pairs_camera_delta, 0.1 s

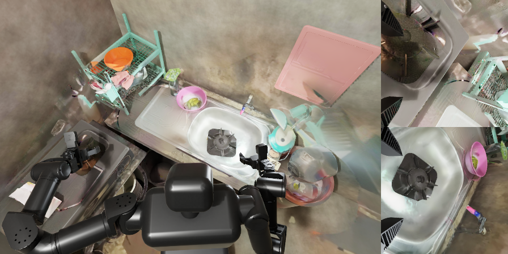R 324 134 1256, -24 -37 90, 95 -26 15, 94. L -548 117 1196, -8 -15 99, 99 -14 5, 94. Camera 1444, -2 -48 -88

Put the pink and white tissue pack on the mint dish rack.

L: position x=-5 y=+0 z=-4 rotation rx=+0.2 ry=-0.8 rz=-0.2 grip=+1
